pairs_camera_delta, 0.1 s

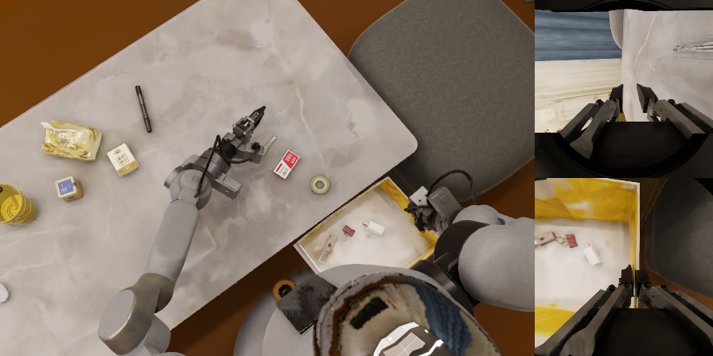R 383 87 1369, -19 -6 98, 78 -62 11, 5. L -15 -168 1318, 56 -68 47, -17 46 87, 26. Camera 1300, 0 -25 -97

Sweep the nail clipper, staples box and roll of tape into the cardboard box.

R: position x=+0 y=+0 z=+0 rotation rx=+0.0 ry=-0.1 rz=-0.1 grip=-5 | L: position x=+4 y=+13 z=+28 rotation rx=-0.4 ry=+0.0 rz=+0.6 grip=+1
